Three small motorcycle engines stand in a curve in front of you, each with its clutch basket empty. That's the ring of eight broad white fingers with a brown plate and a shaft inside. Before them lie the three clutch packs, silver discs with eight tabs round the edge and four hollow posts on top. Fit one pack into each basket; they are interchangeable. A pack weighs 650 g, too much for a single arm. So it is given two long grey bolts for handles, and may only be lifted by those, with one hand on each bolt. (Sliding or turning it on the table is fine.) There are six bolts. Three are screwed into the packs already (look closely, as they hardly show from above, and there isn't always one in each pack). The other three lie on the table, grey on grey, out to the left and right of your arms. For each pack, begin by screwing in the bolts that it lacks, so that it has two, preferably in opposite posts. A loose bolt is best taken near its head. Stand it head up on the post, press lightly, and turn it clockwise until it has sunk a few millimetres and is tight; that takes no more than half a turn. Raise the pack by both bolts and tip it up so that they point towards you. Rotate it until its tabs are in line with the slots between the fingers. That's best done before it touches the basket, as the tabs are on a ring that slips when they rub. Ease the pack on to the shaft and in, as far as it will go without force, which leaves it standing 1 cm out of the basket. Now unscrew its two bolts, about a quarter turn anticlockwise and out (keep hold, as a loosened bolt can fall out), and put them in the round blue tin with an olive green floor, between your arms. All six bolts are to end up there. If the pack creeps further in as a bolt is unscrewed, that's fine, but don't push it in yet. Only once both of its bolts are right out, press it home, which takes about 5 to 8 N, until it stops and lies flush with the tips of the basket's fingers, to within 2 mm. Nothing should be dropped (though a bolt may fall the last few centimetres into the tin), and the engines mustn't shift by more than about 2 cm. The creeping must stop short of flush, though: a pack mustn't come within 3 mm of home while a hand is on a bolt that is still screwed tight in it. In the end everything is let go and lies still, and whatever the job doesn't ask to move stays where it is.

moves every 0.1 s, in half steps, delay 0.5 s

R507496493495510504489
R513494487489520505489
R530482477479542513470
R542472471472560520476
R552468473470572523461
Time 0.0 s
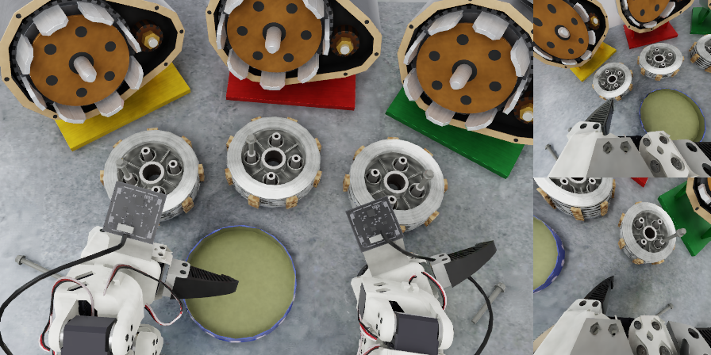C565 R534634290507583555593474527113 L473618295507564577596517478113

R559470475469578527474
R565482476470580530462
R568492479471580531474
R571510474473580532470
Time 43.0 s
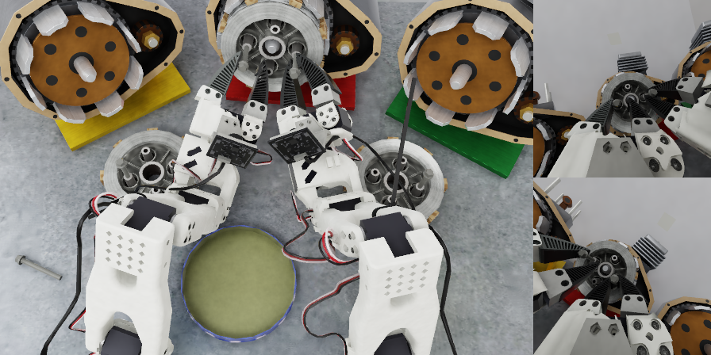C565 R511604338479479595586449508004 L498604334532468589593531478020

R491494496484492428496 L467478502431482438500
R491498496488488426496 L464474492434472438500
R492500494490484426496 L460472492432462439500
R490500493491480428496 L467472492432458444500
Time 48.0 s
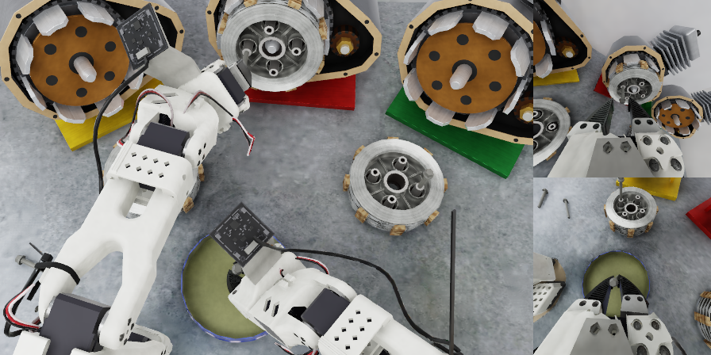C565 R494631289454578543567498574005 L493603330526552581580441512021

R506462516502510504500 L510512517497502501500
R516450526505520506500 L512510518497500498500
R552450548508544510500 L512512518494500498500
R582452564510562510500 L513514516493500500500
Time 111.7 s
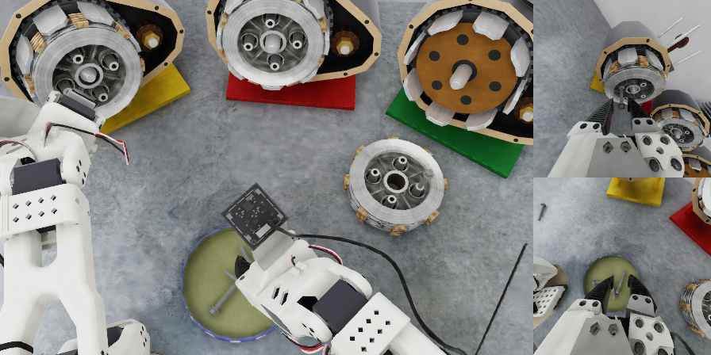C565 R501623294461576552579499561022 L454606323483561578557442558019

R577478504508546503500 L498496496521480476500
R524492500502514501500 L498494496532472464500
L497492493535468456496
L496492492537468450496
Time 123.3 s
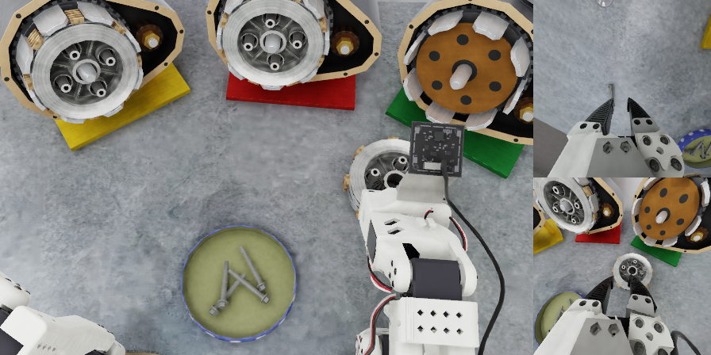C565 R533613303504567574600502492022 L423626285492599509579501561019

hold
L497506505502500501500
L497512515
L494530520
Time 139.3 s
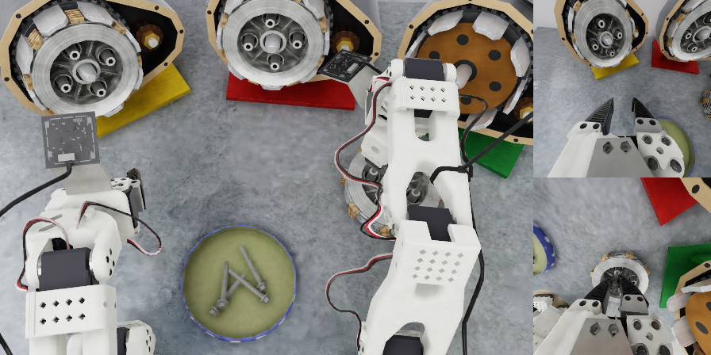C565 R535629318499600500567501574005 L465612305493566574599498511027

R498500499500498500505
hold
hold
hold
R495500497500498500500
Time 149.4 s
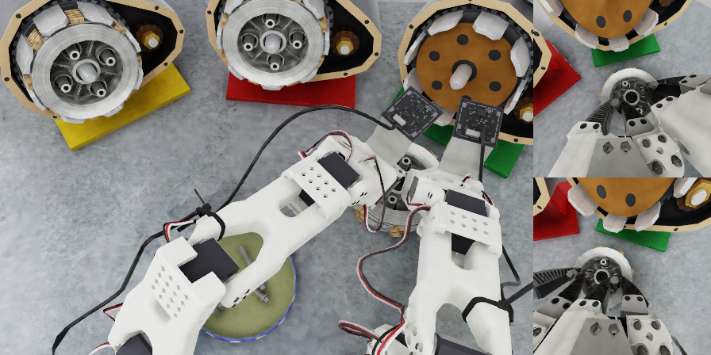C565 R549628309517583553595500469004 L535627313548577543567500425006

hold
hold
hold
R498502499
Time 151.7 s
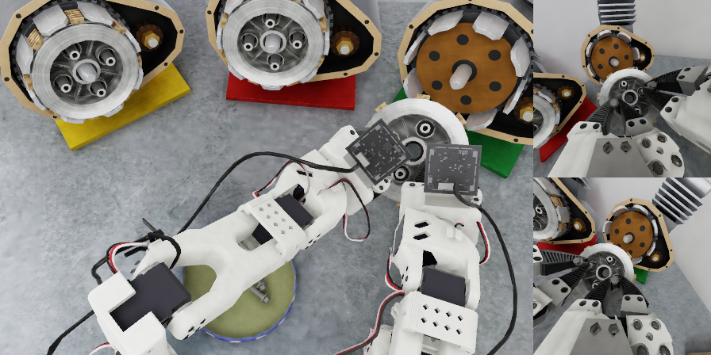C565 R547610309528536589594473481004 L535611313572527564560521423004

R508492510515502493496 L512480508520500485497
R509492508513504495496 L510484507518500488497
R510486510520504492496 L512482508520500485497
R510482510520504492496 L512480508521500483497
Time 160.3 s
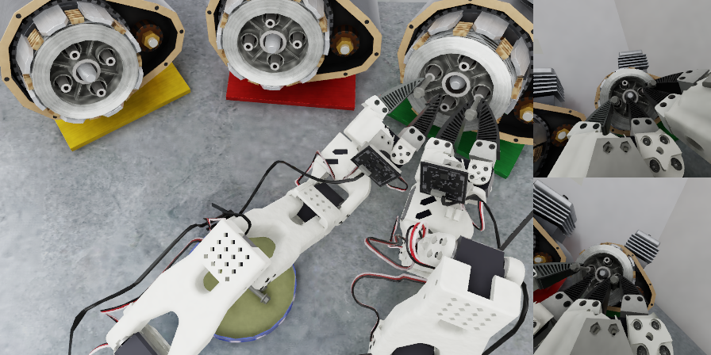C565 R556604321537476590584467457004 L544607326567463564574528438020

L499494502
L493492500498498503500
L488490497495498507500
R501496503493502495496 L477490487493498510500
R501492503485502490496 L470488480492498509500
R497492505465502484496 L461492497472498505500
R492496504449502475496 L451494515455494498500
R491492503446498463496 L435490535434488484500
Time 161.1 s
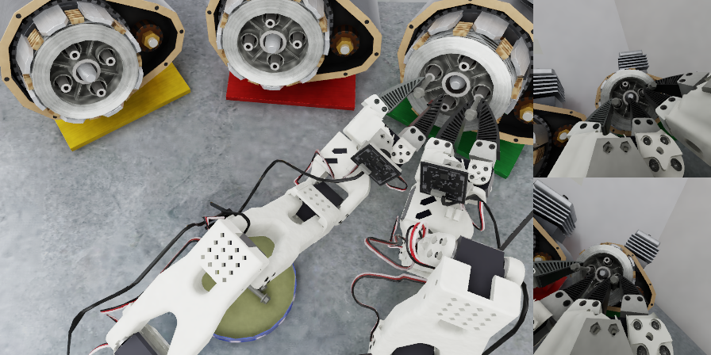C565 R556604321537476590584467457004 L543606326568465564573528438020

R490488500444496454496 L418488553422478473500
R490488500448492448496 L414492541420474467500
R490490500455488442496 L410492526424470463500
R490494500456484441496 L403496511424462458500
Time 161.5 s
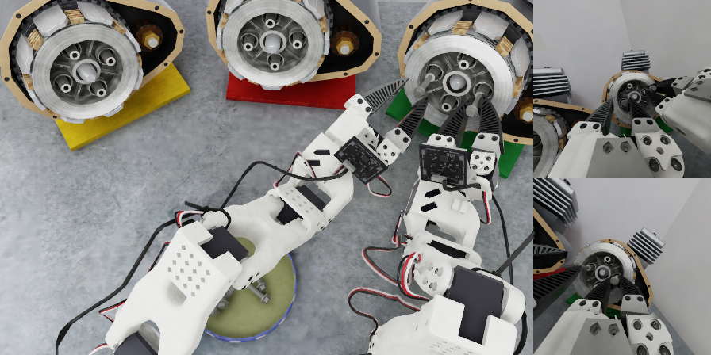C565 R556603322537494593580451465005 L537603324569479569572519434021

R491494503457482439496 L401502500426456456500
R492496504460480439496 L399506484431452453500
R492496502462476438496 L398506472433444452500
R490496500461474440496 L441506479462468474500
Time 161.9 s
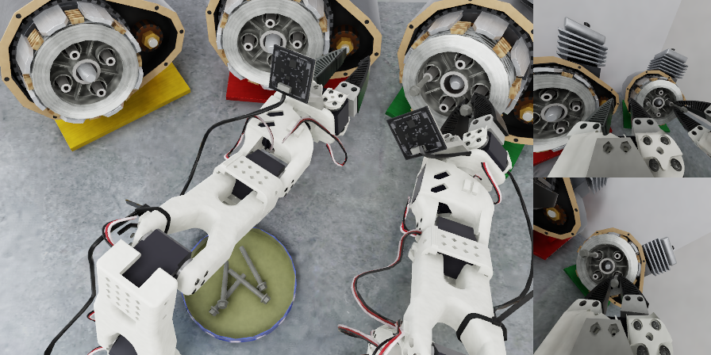C565 R554601322534518592555417495005 L519600333553510584581465453021

R490494500461472440496 L483500493490490493500
R489496498466472450496
R486496495471474458496
R483498486480482476496
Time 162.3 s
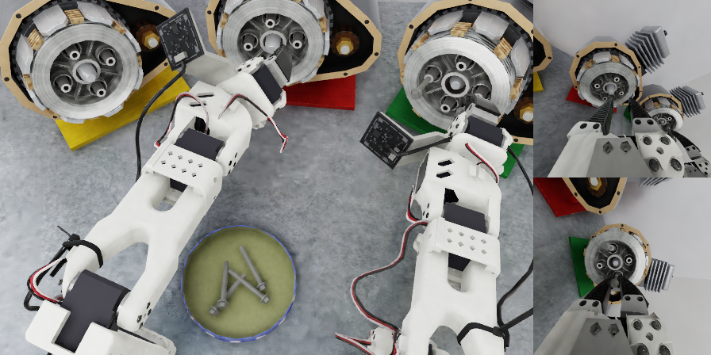C565 R551602323532532589512405530005 L498601331532542585568427510021

R482498480490488490496
R486494488497492493496
R492496497499496497496 L500504500
R493496503
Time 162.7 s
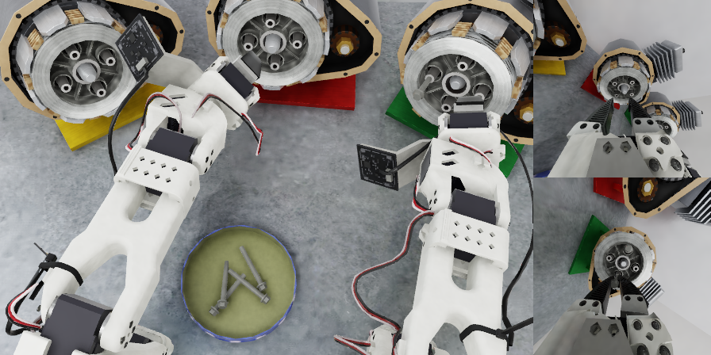C565 R549603322529545584471420553005 L496601331530544585566426515021

R493494503
R494494501
R493496503
R496496502
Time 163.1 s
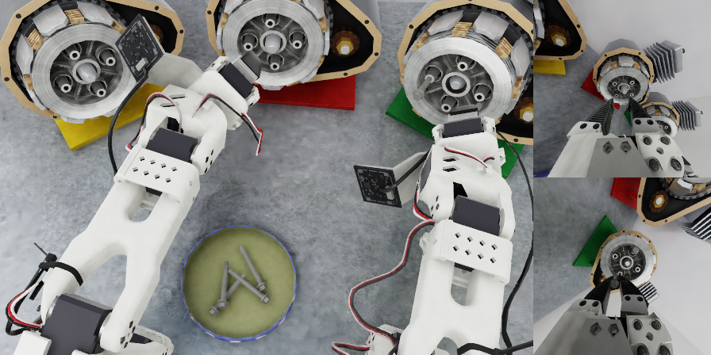C565 R548602319529548583467423555005 L496601331530544585565426516021

R497498501
hold
hold
hold
hold
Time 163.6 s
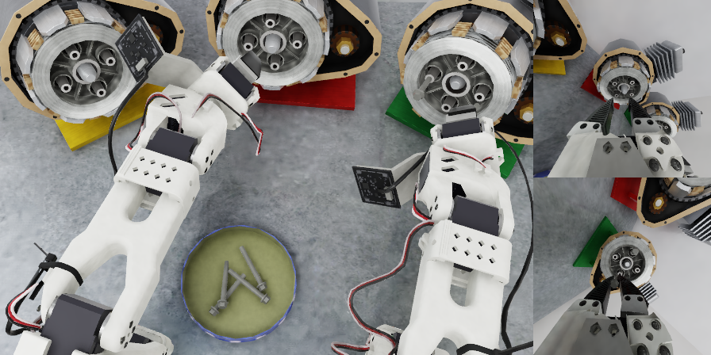C565 R548602320528548583467424555005 L496601331530544585565426516021

R486502503500500510496
R472506502503498521496
R439514497501500544496
R411522492498498564496
R396532482489498573496
R393534473481500577496
R397536459475502572496
R403536451470506569496
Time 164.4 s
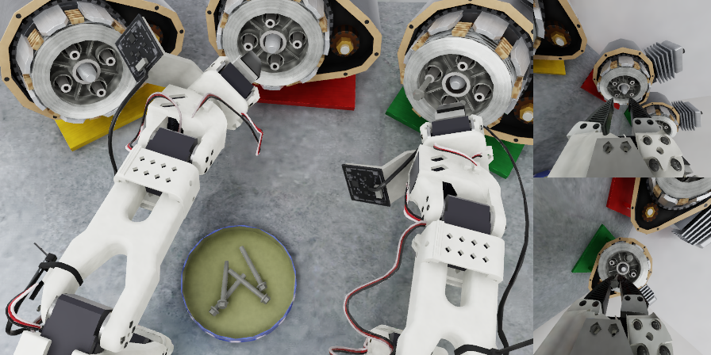C565 R541602320519549585478418553005 L496601331530544585565426516021

R412538440463508564496
R421538434458510558496
R433540428452514552496
R439540422450514545496
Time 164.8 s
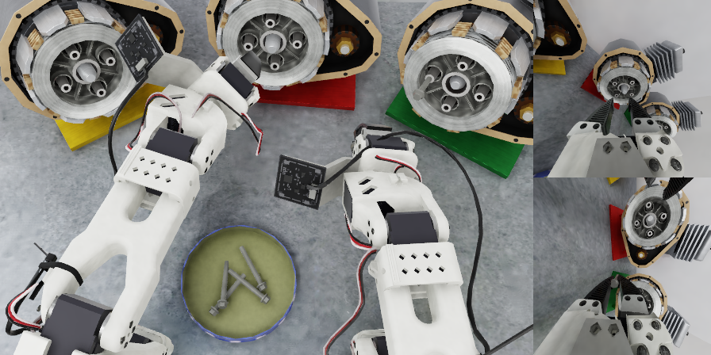C565 R519609315488560579522424561005 L496601331530544585565426516021

R454540430455514534496
R464540439461514529496
R484550460473510515496
R496556478485504504496
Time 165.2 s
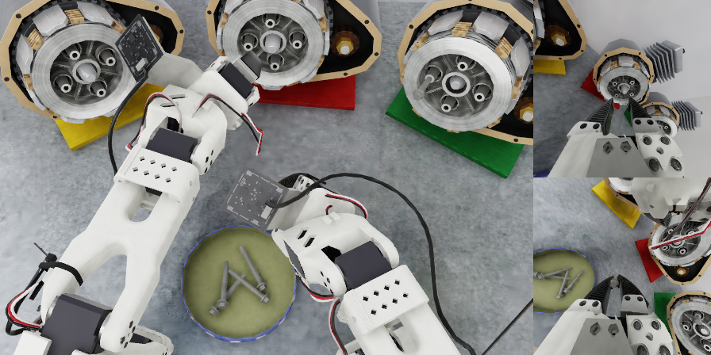C565 R502617302464570561554462575005 L496601331530544585565426516021

R502536489491502499496
R505516493494502498496
hold
hold
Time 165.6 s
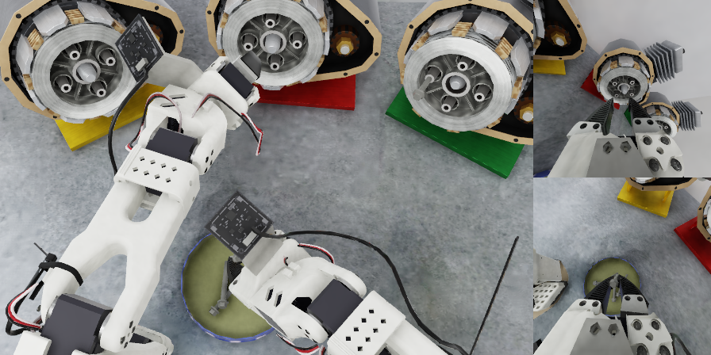C565 R494626289452576545564495576005 L496601331530544585565426516021

hold
hold
R500502500498502499518
R500500500500502500518
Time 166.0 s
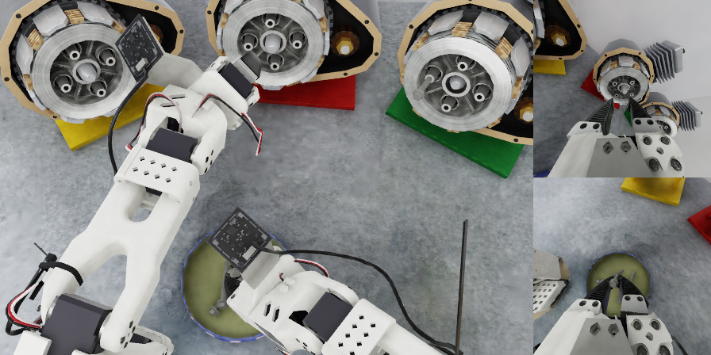C565 R494630288453577543565497576005 L496601331530544585565426516021

R500500500500500500515
hold
hold
hold
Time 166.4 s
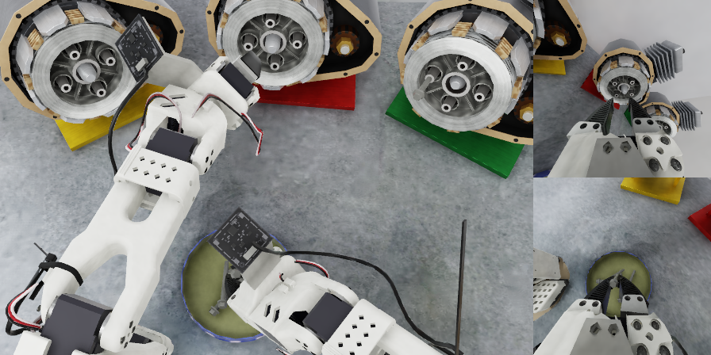C565 R494630288453577543565498576007 L496601331530544585565426516021

hold
R497488505502502501500
R497476508502502504500
R509466518502512504500
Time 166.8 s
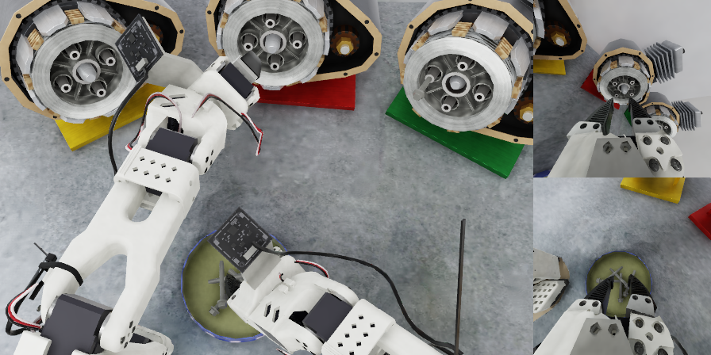C565 R494631288453577543565498576022 L496601331530544585565426516021

R521460526501522503500
R547460544503542507500 L517498500502506501500
R570464557504556508500 L534494497503512499500
R593472556505566506500 L566496489502524501500
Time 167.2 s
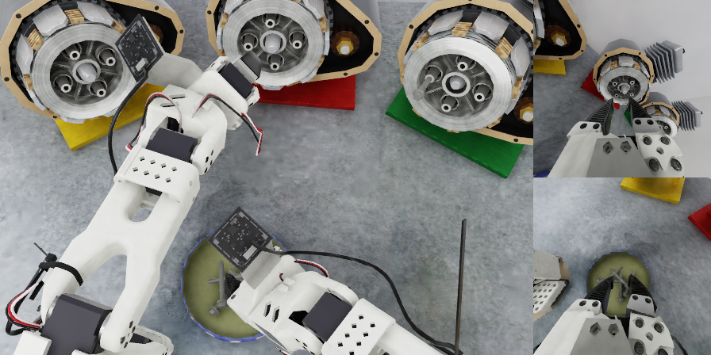C565 R494629288453577543565498576022 L496601331530544585565426516021

R604474549505570506500 L595492485504532501500
R614478535507572505500 L611494472503540502500
R621476522507572505500 L617496464503542502500
R620478502508572503500 L611502462503538502500
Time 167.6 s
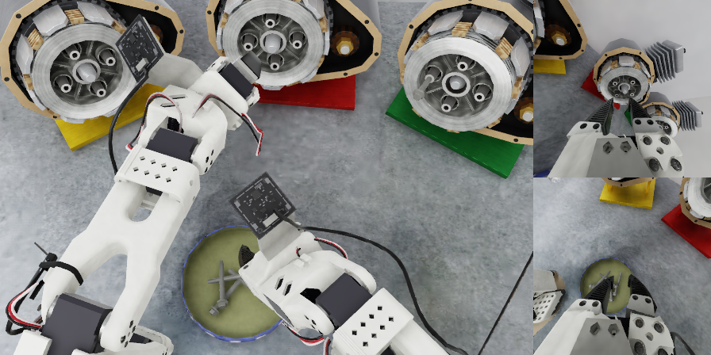C565 R500623294461576553580499560022 L497601331531545584565426516021

R619478489508572503500 L600504464503534499500
R617480471506572502500 L576510484502522501500
R614480457506572502500 L557514505503512499500
R566486470506542499500 L530510509
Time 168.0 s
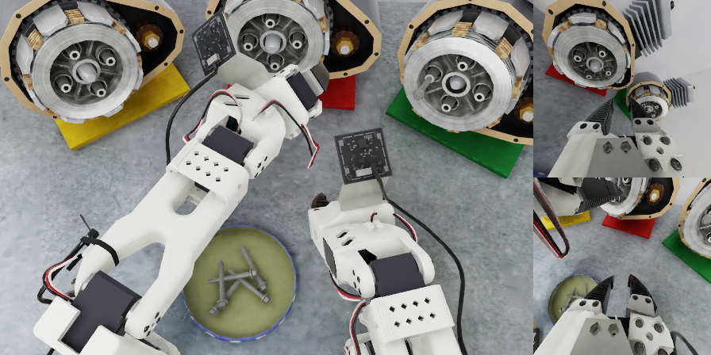C565 R525618303493571570600501508022 L519601326552544573567426497021

R520494489503512499500 L513500499
L506492499
L504494498
L504494498
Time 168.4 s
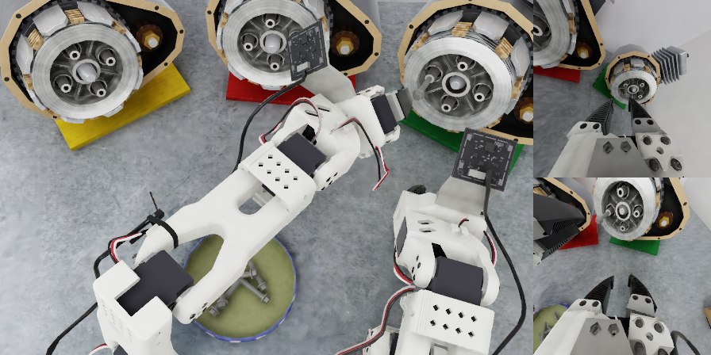C565 R549614298529568567591503458022 L535604323562544564566427486021

L504498498
hold
L500496500
hold
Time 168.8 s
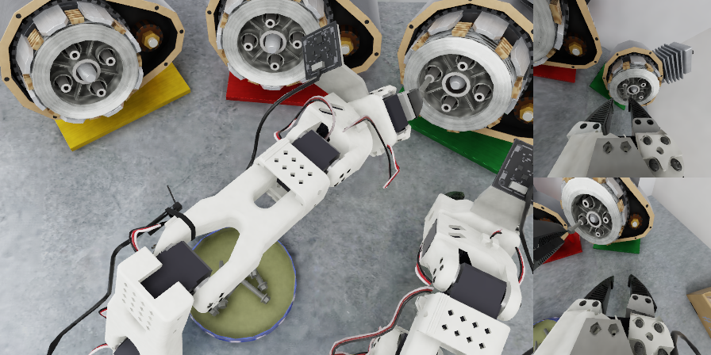C565 R551613297533567567588504453022 L536604323563544564566427485021

hold
hold
hold
L502500501
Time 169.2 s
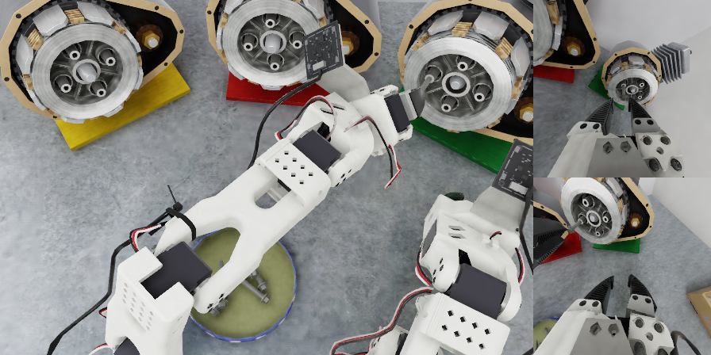C565 R551613297533567566588504453022 L536604323563544564566426485021

L505502503
L513500506
L515506510
L517508511497500501500
L518508512
L520506514497500501495
L518504512497500501495
L509500508500500500480
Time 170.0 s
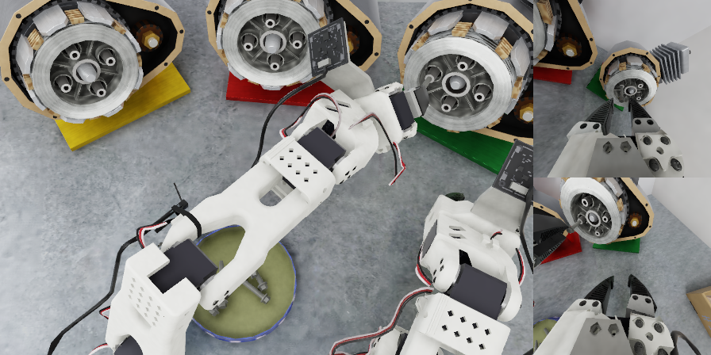C565 R551613297533567566588504453022 L538604324564543564566426484021

L503500502501500498483
L502502501498500499492
hold
hold
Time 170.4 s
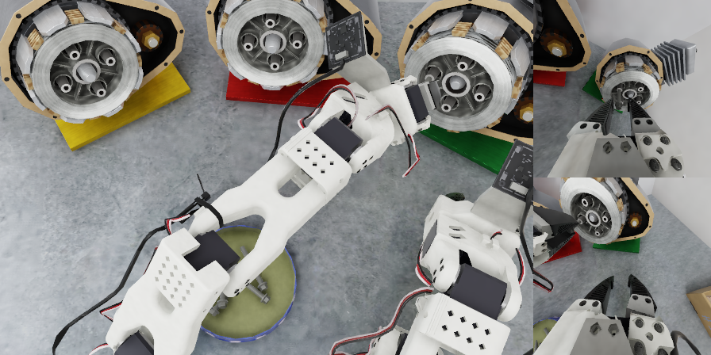C565 R551613297533567566588504453022 L542605326564544563566427484017

L499504502
L500502500495496494496
L499498502492492487496
L498496499481484470496
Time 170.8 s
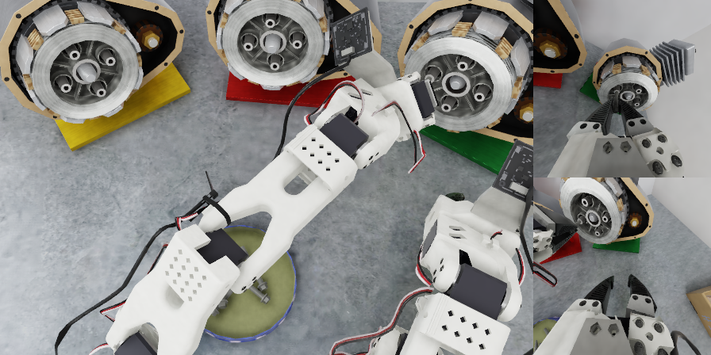C565 R551613297533567566588504453022 L543605327564544563566427483005

L496494499473478458496
L494496498468476451496
L494494498464476446496
L488494504463474444496
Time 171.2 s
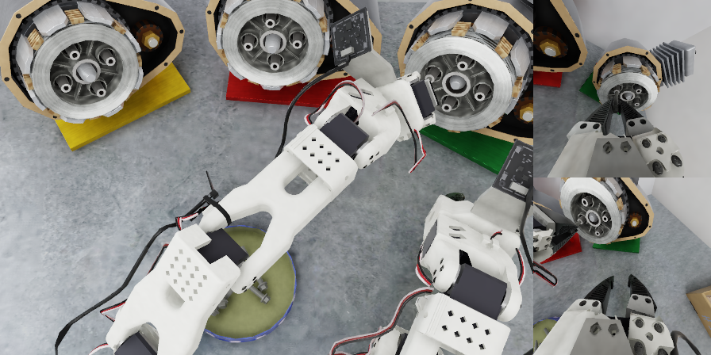C565 R551613297533567566588504453022 L543605327565543563564424487005

L482494509463474444496
L483496508462476445496
L486496503463480444496
L487494501465482442496
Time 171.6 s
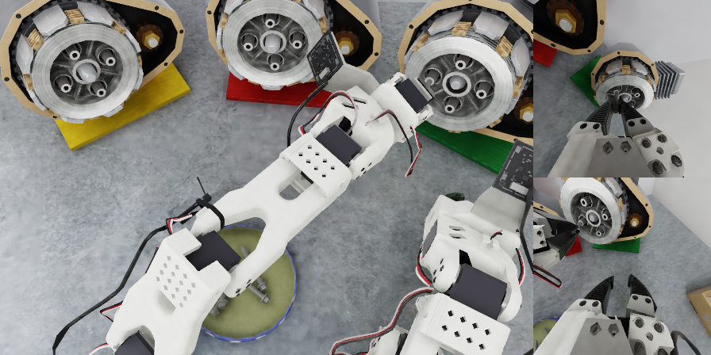C565 R551613297533567566588504453022 L542604327567535565538408511005

L487498501465484442496
L489498502470488438496
L489498502474490436496
L489498498482494444496
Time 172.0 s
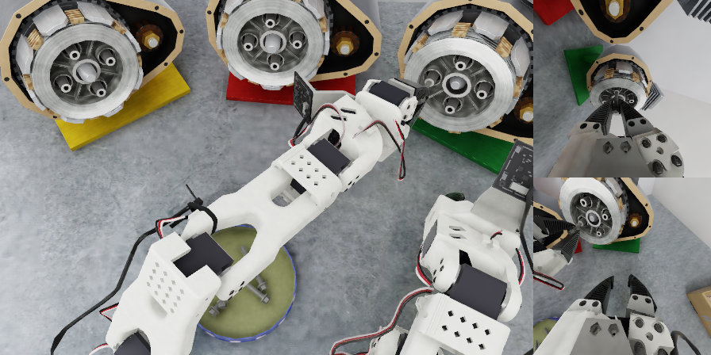C565 R551613297533567566588504453022 L540604327569524568489410542005

L487496494488498453496
L488488482496502471496
L491484474500504486496
L495486482501502491496
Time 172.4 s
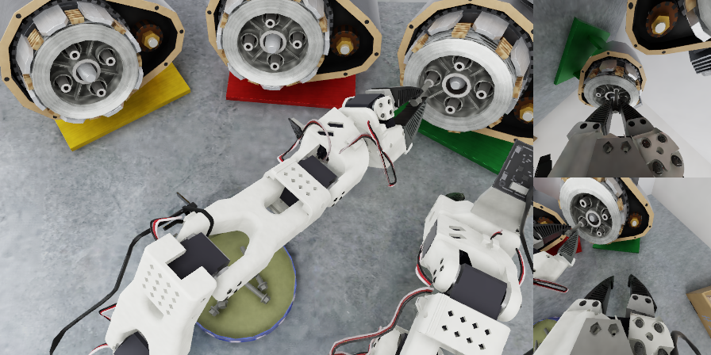C565 R551613297533567566588504453022 L538605327570510571449437559005

L500498493
L498496499
L500496500
R504502512504500498494 L498498496505500511496
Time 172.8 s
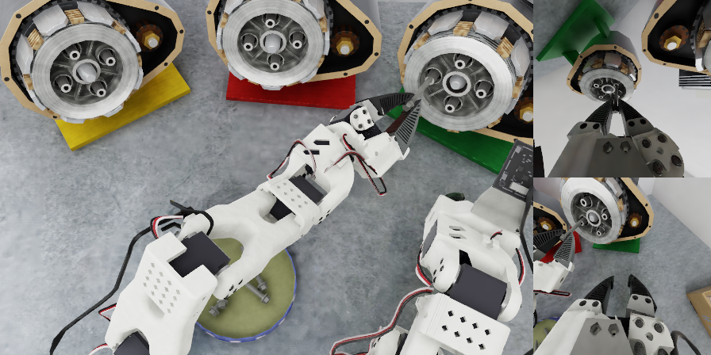C565 R551613297533567566588504453022 L535603325570496571436452561005

R507504524507498497494 L496498495509500523496
R519498550521496487487 L481500492517498550496
R529488571536496479490 L468500490527498570496
R527488570536496479487 L459500482532504580496
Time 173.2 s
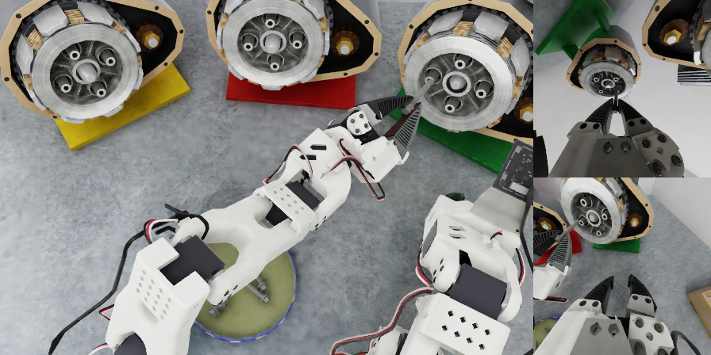C565 R551613297533567566588504453022 L535603324571496570437453561005

R522490563534496482493 L459506472532512587496
R518498548522498489500 L453512463531518589496
R516510533508500496500 L448516459529524585496
R510508524 L443522456527530584496
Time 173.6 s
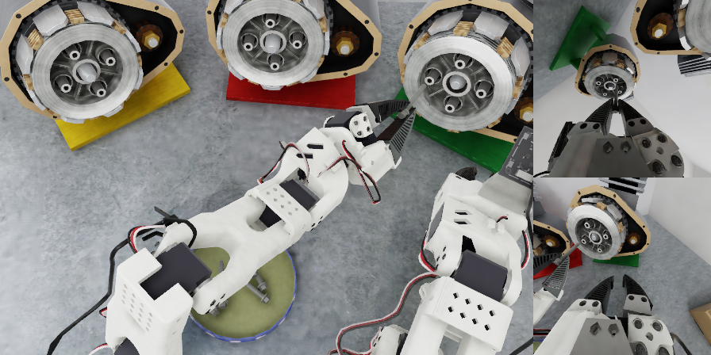C565 R557609307539548578588504453007 L533602321571509570457427553005

R506506516 L439526451526536583496
R504506512 L437532447523542583496
R507504512 L436532444522548578496
R507504512 L434538440519552576496
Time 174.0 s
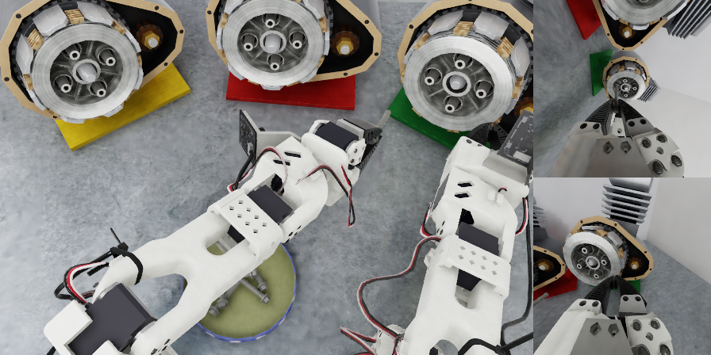C565 R561609317542532585589504454000 L525604313565538566519408534005

R505506513 L432544437512556574496
R505506511 L432546437510560570496
R505506511 L432546437508566566496
R503504507 L439548444503560556496
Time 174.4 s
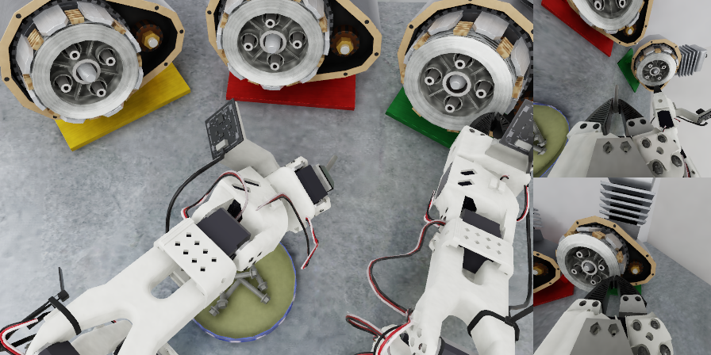C565 R562610319542532585589504454000 L513610302554562557575434501005

R501504506 L447550449499556548496
R501504506 L465552469499536530496
R502504504 L480556486500518514496
R501504503 L491534496501506506496
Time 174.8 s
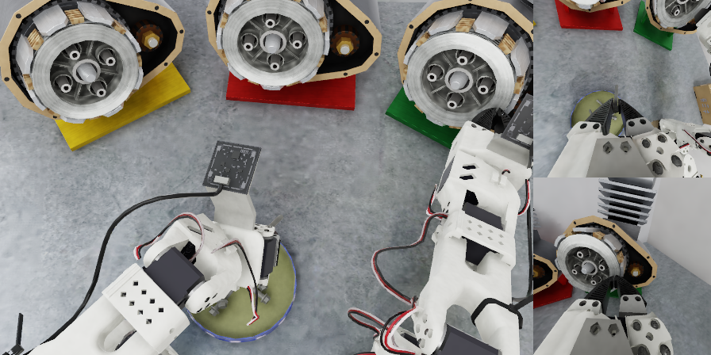C565 R563610320542532585589504454000 L502618289541580544589475462005

R499504504 L496510499
R499504504
R502504504
R502504504
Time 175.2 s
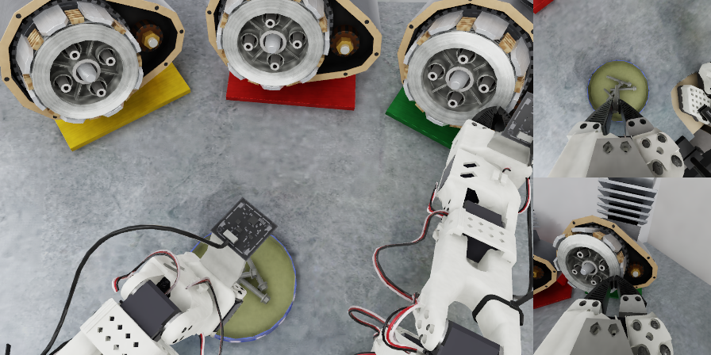C565 R563610321542532585589504454000 L493630280529590532573501432005

R502502504
R499504504
R502504504
R502504504
R501504503
R499502504
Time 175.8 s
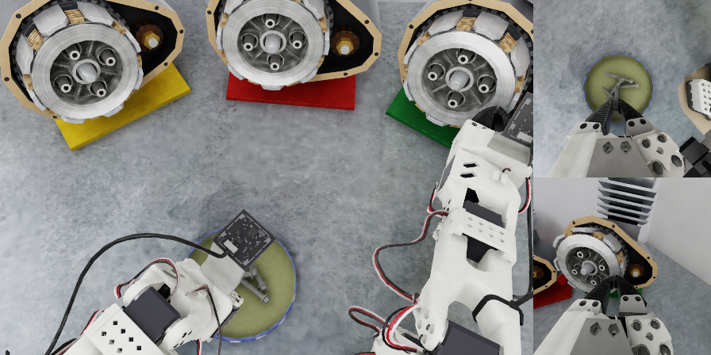C565 R563610321542532585589504454000 L492632280528591531573501432005

R499504504
R502504504
R497504498 L500500500500500500518
R494502491497500501500 L500500500500500500518
R480498479496496502514 L502492497500502500515
R470490470496494502506 L503486495499504502500
R452498464484488506523 L505468496496504502508
R434502462476480510519 L506450499495502504507
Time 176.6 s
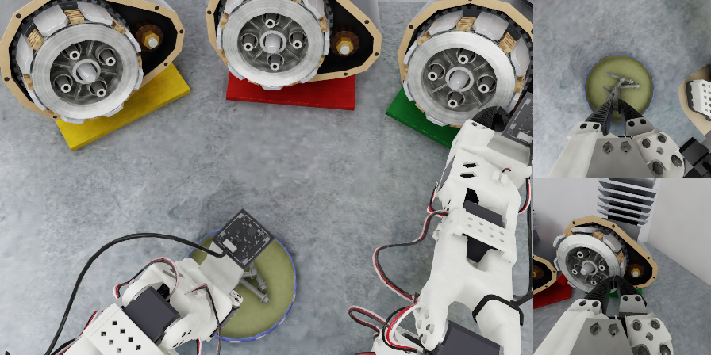C565 R563610321542531585589504454000 L492632280528591532573501432007

R421508449466474511529 L502436511485492511516
R413516436459470513518 L500430522476486520512
R447512461476480507511 L501456516485492511508
R484502491496492499500 L501486506
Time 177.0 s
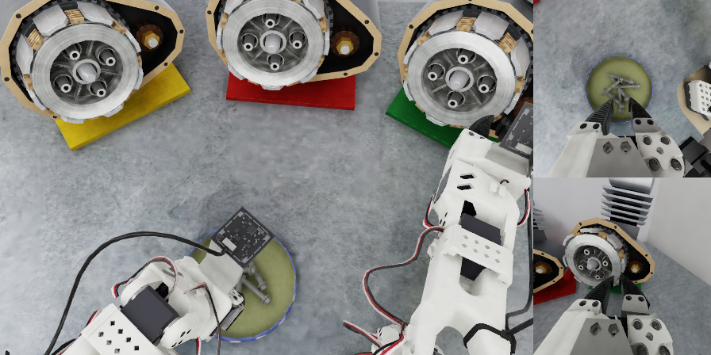C565 R558609315539537584590504457010 L492628280528591531573501432024

R497502501
R497502501
R497502501
R497502501
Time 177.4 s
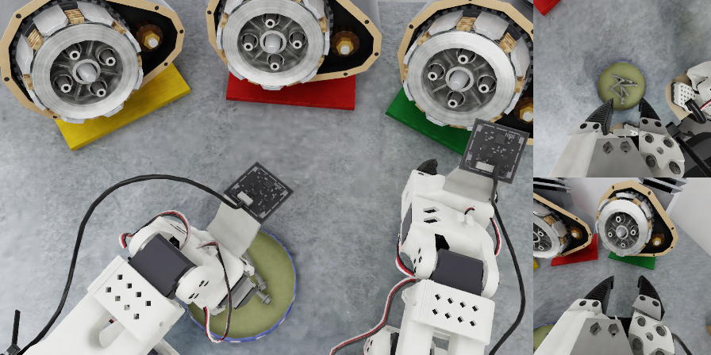C565 R544611305522559578596503471039 L493617283519596523576501435039

hold
hold
hold
hold
hold
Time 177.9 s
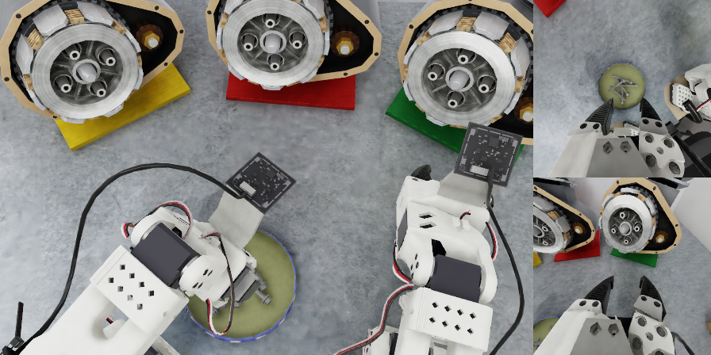C565 R544611305522559578596503471040 L493617283518596522576501435039

hold
hold
hold
hold
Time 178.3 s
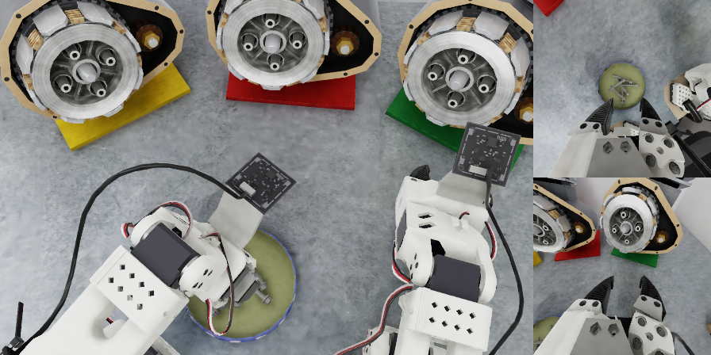C565 R544611305521559578596503472040 L493617283518596522576501435039

hold
hold
hold
hold
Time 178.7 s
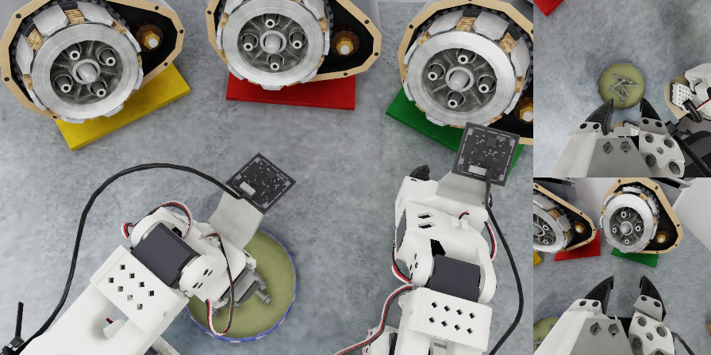C565 R544611305521559578596502472040 L493617283518596522576501435039

done
